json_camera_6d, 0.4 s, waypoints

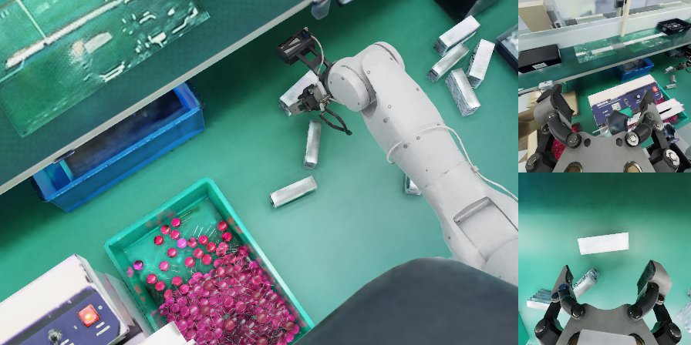R 112 -162 1100, -26 -3 96, 77 -60 19, 119. L -437 295 487, -25 -80 54, 97 -25 9, 121. Camera 1060, 0 -31 -95
{"right": {"position": [0.112, -0.162, 1.100], "rotation": [-0.576, -0.796, -0.185, 0.774, -0.604, 0.189], "gripper": 0.119}, "left": {"position": [-0.437, 0.295, 0.487], "rotation": [-0.062, -0.542, -0.838, 0.966, -0.245, 0.087], "gripper": 0.121}}

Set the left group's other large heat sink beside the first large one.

{"right": {"position": [0.085, -0.186, 1.104], "rotation": [-0.643, -0.743, -0.184, 0.712, -0.669, 0.214], "gripper": 0.120}, "left": {"position": [-0.437, 0.295, 0.487], "rotation": [-0.062, -0.542, -0.838, 0.966, -0.245, 0.087], "gripper": 0.121}}
